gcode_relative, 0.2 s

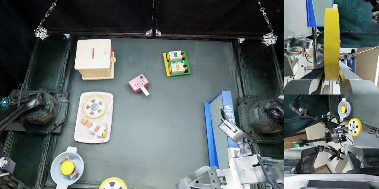R -237 -62 362, -14 86 -49, -1 -49 -87, 49. L -333 130 102, 10 -99 9, 0 9 100, 14. Camera -201 28 784, 36 2 -93, 4 -100 -1

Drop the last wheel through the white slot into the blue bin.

T1 G91 G1 X-1.6 Y5.3 Z-6.2 A0.3 B-0.8 C0.3 S48.1
T2 G91 G1 X7.7 Y-5.9 Z18.4 A-2.4 B-0.4 C0.5 S0.0
